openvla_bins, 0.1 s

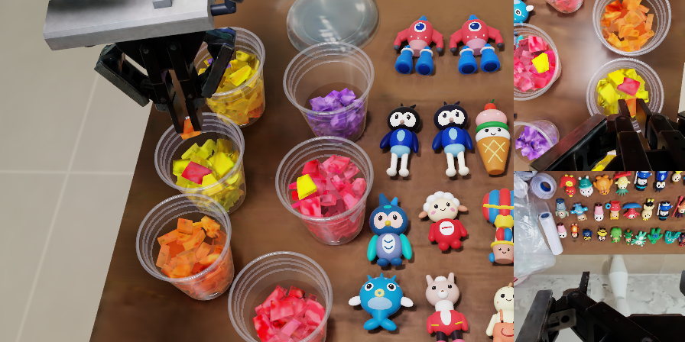R 460 -100 372, 27 4 96, -96 0 27, 88. L -67 -52 803, 20 75 63, -98 10 19, 14. Camera 754, -21 -52 -83

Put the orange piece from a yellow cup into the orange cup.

128 128 128 128 128 128 255 127 136 124 133 127 127 0
